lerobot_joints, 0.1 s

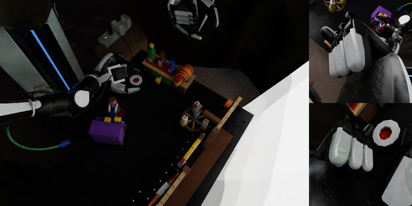R joints -42 -84 58 -72 31 -108, 311 104 25, 52 40 -75, 60 -80 -1, 53, tips 37 110 72, 39 34 78, 24 75 5, 40 72 -8, 55 71 -20. L joints 10 -33 75 111 -77 68, 460 272 217, 84 -8 -54, -31 -89 -35, 39, tips 17 -104 82, 17 -39 84, 14 -73 18, 31 -74 7, 48 -74 -3. Camera 628 -214 665, -28 38 -88, 80 59 0
{"right_j1.pos": -42.4, "right_j2.pos": -84.0, "right_j3.pos": 58.1, "right_j4.pos": -72.2, "right_j5.pos": 31.2, "right_j6.pos": -107.6, "right_grip.pos": 55, "right_thumb_x.pos": 37.2, "right_thumb_y.pos": 110.3, "right_thumb_z.pos": 71.6, "right_index_x.pos": 39.1, "right_index_y.pos": 33.7, "right_index_z.pos": 77.8, "right_middle_x.pos": 24.1, "right_middle_y.pos": 74.7, "right_middle_z.pos": 5.4, "right_ring_x.pos": 39.9, "right_ring_y.pos": 72.1, "right_ring_z.pos": -7.8, "right_little_x.pos": 55.2, "right_little_y.pos": 70.5, "right_little_z.pos": -19.6, "left_j1.pos": 10.4, "left_j2.pos": -32.9, "left_j3.pos": 74.8, "left_j4.pos": 110.7, "left_j5.pos": -77.1, "left_j6.pos": 68.0, "left_grip.pos": 41, "left_thumb_x.pos": 16.8, "left_thumb_y.pos": -104.5, "left_thumb_z.pos": 81.8, "left_index_x.pos": 17.2, "left_index_y.pos": -39.5, "left_index_z.pos": 83.7, "left_middle_x.pos": 14.3, "left_middle_y.pos": -73.2, "left_middle_z.pos": 17.8, "left_ring_x.pos": 30.9, "left_ring_y.pos": -73.5, "left_ring_z.pos": 7.4, "left_little_x.pos": 47.8, "left_little_y.pos": -73.6, "left_little_z.pos": -2.8}

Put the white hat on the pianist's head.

{"right_j1.pos": -42.4, "right_j2.pos": -84.1, "right_j3.pos": 58.1, "right_j4.pos": -72.2, "right_j5.pos": 31.2, "right_j6.pos": -107.6, "right_grip.pos": 58, "right_thumb_x.pos": 37.3, "right_thumb_y.pos": 109.7, "right_thumb_z.pos": 71.6, "right_index_x.pos": 39.1, "right_index_y.pos": 33.8, "right_index_z.pos": 77.8, "right_middle_x.pos": 24.1, "right_middle_y.pos": 74.7, "right_middle_z.pos": 5.4, "right_ring_x.pos": 39.9, "right_ring_y.pos": 72.1, "right_ring_z.pos": -7.8, "right_little_x.pos": 55.2, "right_little_y.pos": 70.5, "right_little_z.pos": -19.6, "left_j1.pos": 10.4, "left_j2.pos": -32.9, "left_j3.pos": 74.8, "left_j4.pos": 110.7, "left_j5.pos": -77.1, "left_j6.pos": 68.0, "left_grip.pos": 46, "left_thumb_x.pos": 16.9, "left_thumb_y.pos": -103.6, "left_thumb_z.pos": 81.7, "left_index_x.pos": 17.2, "left_index_y.pos": -39.5, "left_index_z.pos": 83.7, "left_middle_x.pos": 14.2, "left_middle_y.pos": -73.2, "left_middle_z.pos": 17.7, "left_ring_x.pos": 30.9, "left_ring_y.pos": -73.5, "left_ring_z.pos": 7.4, "left_little_x.pos": 47.8, "left_little_y.pos": -73.6, "left_little_z.pos": -2.9}
